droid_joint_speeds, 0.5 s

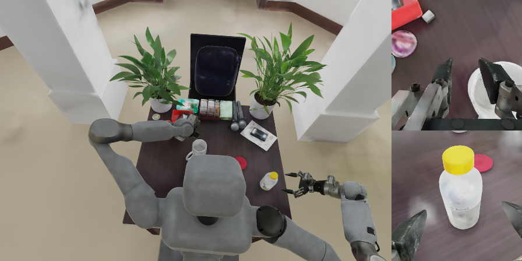R joints -147 27 100 95 51 14 -79, 262 -413 138, 28 77 -57, 94 -34 0, 88. L joints -51 -52 91 -110 -135 28 -42, 526 82 122, 45 -17 -87, -43 -90 -5, 31. Camera -155 40 1245, 53 3 -85, 8 -100 1

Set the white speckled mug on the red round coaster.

[0.00, 0.00, 0.00, 0.00, 0.00, 0.00, 0.00, 0.00, -0.04, 0.17, 0.03, -0.49, 0.28, -0.07, 0.15, 0.66]
